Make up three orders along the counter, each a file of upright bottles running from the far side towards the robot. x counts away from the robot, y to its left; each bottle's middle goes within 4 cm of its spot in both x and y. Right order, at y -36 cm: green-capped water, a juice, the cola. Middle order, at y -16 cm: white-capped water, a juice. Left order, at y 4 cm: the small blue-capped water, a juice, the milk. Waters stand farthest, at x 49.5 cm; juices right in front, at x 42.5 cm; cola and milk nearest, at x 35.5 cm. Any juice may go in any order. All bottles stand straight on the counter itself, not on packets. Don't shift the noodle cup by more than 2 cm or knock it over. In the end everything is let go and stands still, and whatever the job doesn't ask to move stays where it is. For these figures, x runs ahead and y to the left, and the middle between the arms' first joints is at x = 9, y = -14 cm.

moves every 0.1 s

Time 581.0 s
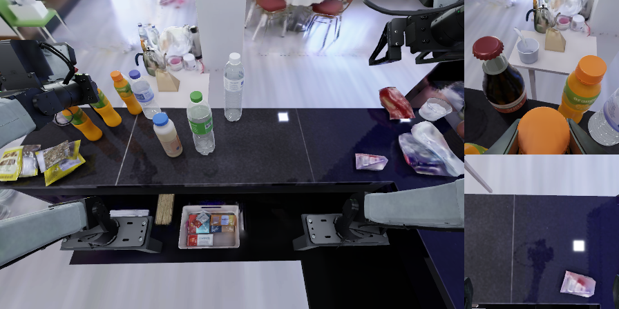C559 R586560345498587548600499504098 L401592360482551584598499521031

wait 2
L506497499500501500490
L512493499499503500490
L531488496498507500490
L547483495498511500490
L563483495499513499490
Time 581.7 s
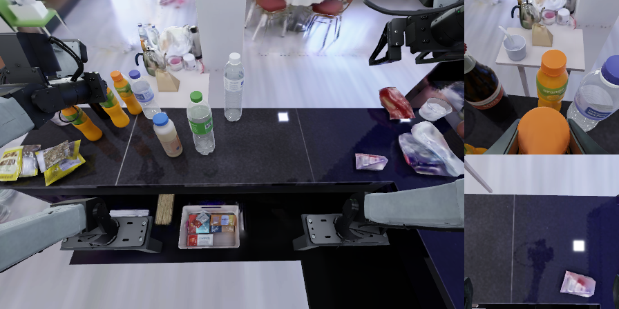C559 R586560345498587548600499504098 L413589358491554584599500510031

L570485496499513499490
L573491500497512499490
L571494503495511499490
L569493510494509500490
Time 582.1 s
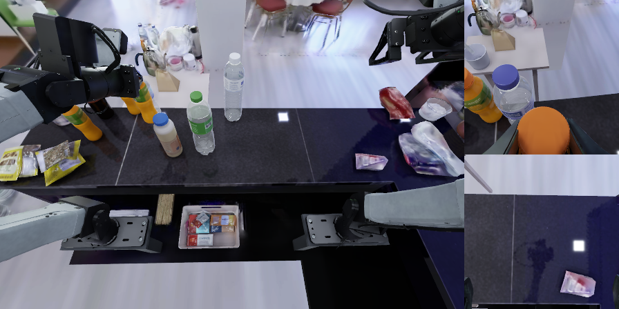C559 R586560345498587548600499504098 L440584359510556583599500489031

L569494514493509501490
L569492515494509501490
L570490513494510501490
L571492505494511502490
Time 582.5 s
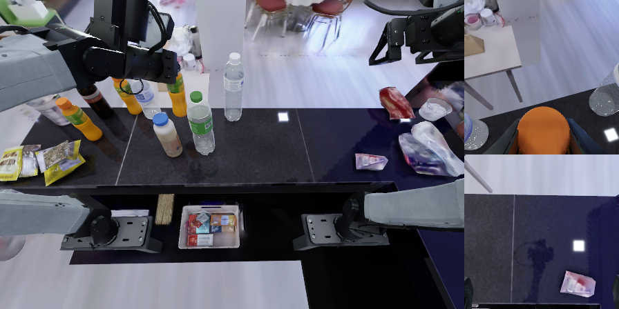C559 R586560345498587548600499504098 L462579363521560577597499475031

L573495499495512502490
L572501488497513502490
L571507480497514502490
L569514477498515502490
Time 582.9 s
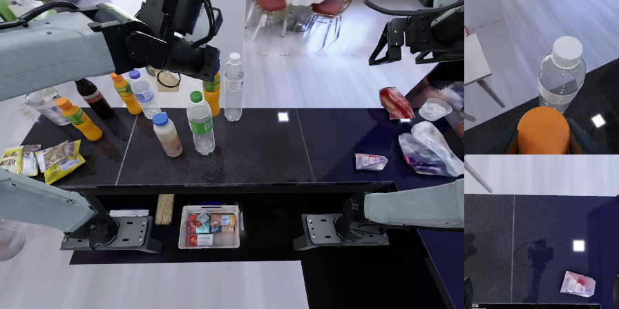C559 R586560345498587548600499504098 L491575359536562570589499455031

L569518478500515501490
L570524486501515500490
L572528492502516500490
L573531500503518500490
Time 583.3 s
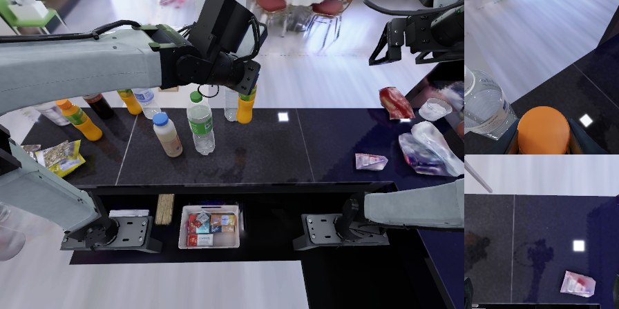C559 R586560345498587548600499504098 L515579356551557565580497440031

L573533502503520501490
L575531502503521501490
L577528500503522501490
L573526497502522500490
